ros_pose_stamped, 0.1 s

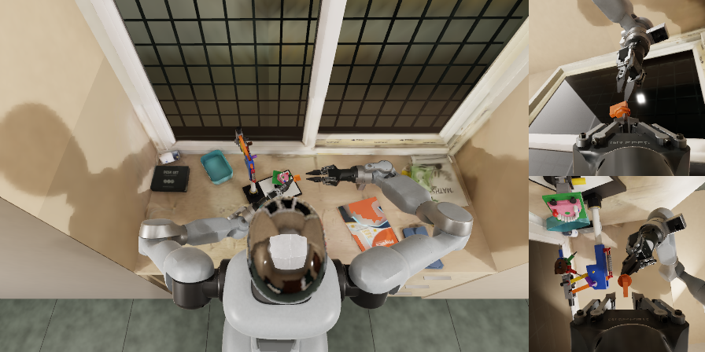R 461 -132 259, -2 100 -4, -99 -1 14, 24. L 451 -63 237, 51 -76 41, 37 -23 -90, 7. Camera -151 26 1309, 50 2 -86, 0 -100 -2
right_pose: {position: {x: 0.4608, y: -0.1324, z: 0.2589}, orientation: {x: -0.477, y: 0.540, z: 0.528, w: 0.450}}
right_gripper: {position: 0.0241}
left_pose: {position: {x: 0.4507, y: -0.0626, z: 0.2372}, orientation: {x: -0.112, y: 0.532, z: -0.778, w: 0.316}}
left_gripper: {position: 0.0074}

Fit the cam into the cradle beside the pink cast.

right_pose: {position: {x: 0.4609, y: -0.1323, z: 0.2589}, orientation: {x: -0.477, y: 0.540, z: 0.528, w: 0.450}}
right_gripper: {position: 0.0234}
left_pose: {position: {x: 0.4531, y: -0.0679, z: 0.2410}, orientation: {x: -0.110, y: 0.525, z: -0.782, w: 0.318}}
left_gripper: {position: 0.0000}
